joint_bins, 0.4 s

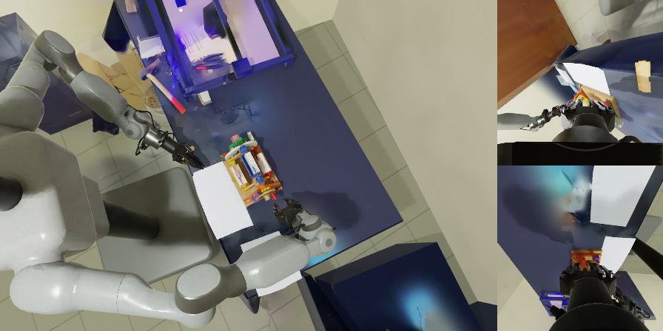R joints 32 62 -104 38 -117 -12 72, 626 -193 163, -6 50 -87, -99 -12 0, 33. L joints 35 -28 48 -109 91 11 -2, 406 54 97, 57 -72 -39, 37 65 -67, 20. Camera 461 -308 1344, 9 23 -97, 93 -36 0

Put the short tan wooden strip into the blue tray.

128 128 128 128 128 128 128 96 145 151 118 146 80 114 48 57
